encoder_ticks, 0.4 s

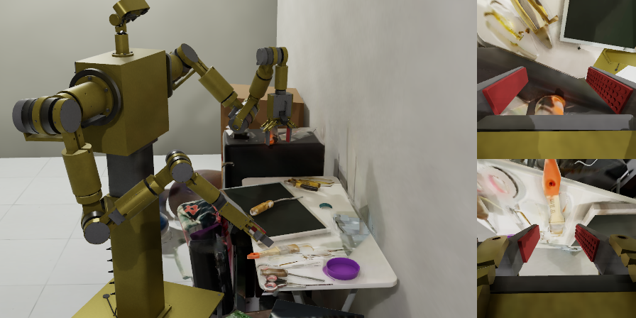R joints -85 97 -125 118 0 -81 -3, 544 -163 58, 57 43 -70, -61 80 0, 55. L joints -130 -76 113 -115 -45 143 -3, 413 425 156, -2 -1 -100, -70 -71 2, 83. Camera 983 -1618 864, -32 88 -34, 94 34 0
1086,3148,623,3394,2046,1124,2015,55,565,1179,3330,738,1535,3675,2008,83

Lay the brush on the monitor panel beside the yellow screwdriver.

1088,3124,612,3351,2054,1177,2035,57,570,1178,3331,732,1536,3677,2005,83
